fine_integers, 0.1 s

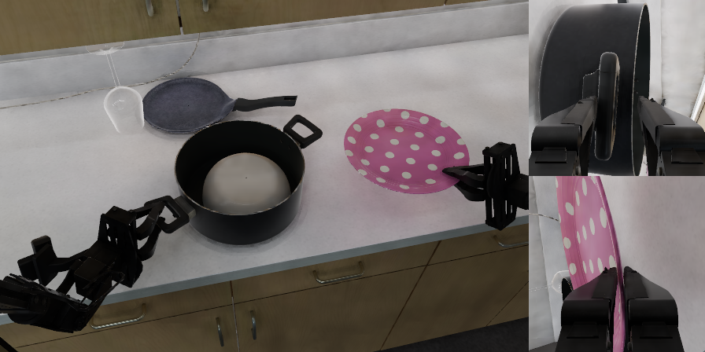R 476 -446 113, 85 30 -42, -39 -17 -91, 4. L 518 71 106, 80 -57 -20, 12 -17 98, 30. Camera 48 7 709, 64 -16 -75, -25 -97 0
47589,-44564,11261,-17373,11836,-7931,356,51842,7113,10633,16603,7805,7269,2987

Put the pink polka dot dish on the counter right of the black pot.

47499,-45043,6670,-17111,12127,-7964,0,50963,6992,9211,16876,7940,6999,4378
